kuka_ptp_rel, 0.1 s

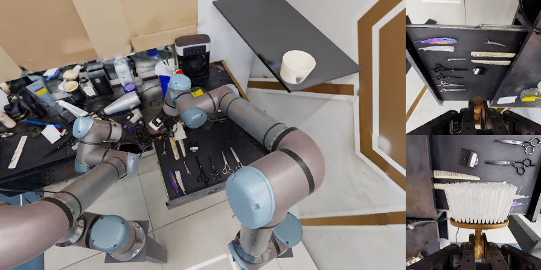R joints 117 -77 99 -114 -71 -82, 403 154 194, -12 32 -94, -94 -34 0, 14. L joints 79 -100 142 -162 -129 49, 390 190 194, 25 -70 -67, 94 34 0, 16. Camera -134 -2 1035, 54 -2 -84, -3 -100 1

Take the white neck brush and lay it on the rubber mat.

R: PTP_REL {A1 -0.03, A2 -0.09, A3 0.00, A4 -0.09, A5 -0.10, A6 -0.03}
R: GRIP(35.3)
L: GRIP(0.1)
